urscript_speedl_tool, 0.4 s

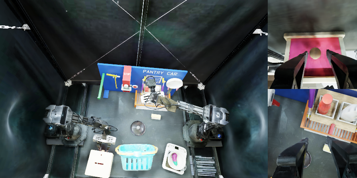R 143 972 428, -15 86 48, 97 4 24, 34. L -158 1182 101, -8 82 -57, 99 1 -13, 35. Camera 1244, 4 89 45, 100 -5 0

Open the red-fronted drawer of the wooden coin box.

speedl(in_tool([-0.103, -0.044, 0.018, 0.01, -0.19, -0.10]), a=5) # right
rq_move(92) # right
speedl(in_tool([-0.001, -0.001, 0.001, 0.00, 0.00, 0.00]), a=5) # left
rq_move(102) # left
